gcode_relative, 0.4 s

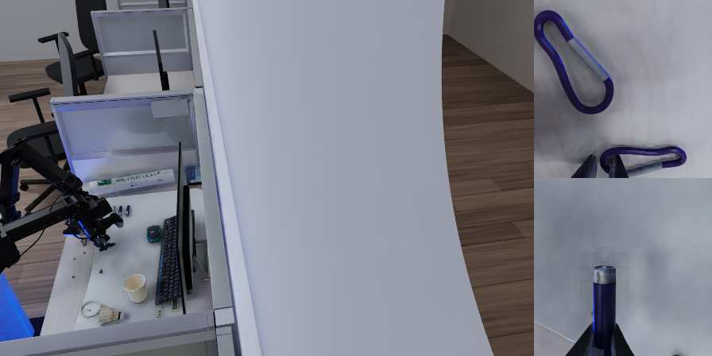R 452 -35 103, 15 10 -98, 58 -82 0, 12. L 331 170 12, -1 0 -100, -99 13 1, 12. Camera 874 -1278 1305, 13 79 -60, 99 -16 0

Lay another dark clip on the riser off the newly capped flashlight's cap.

T1 G91 G1 X-11.0 Y19.5 Z-15.9 A0.8 B-0.4 C10.2 S0.0
T2 G91 G1 X0.4 Y-0.8 Z2.0 A-0.1 B-0.1 C-0.1 S10.8
